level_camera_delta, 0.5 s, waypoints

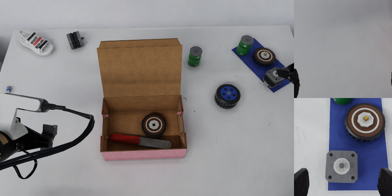R 390 606 436, -29 80 53, 87 -1 49, 64. L -266 538 230, 6 79 61, 99 4 -15, 88. Camera 706, -2 87 49, 100 2 0

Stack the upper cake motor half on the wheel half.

R488557519500499501499 L500500500500500500501
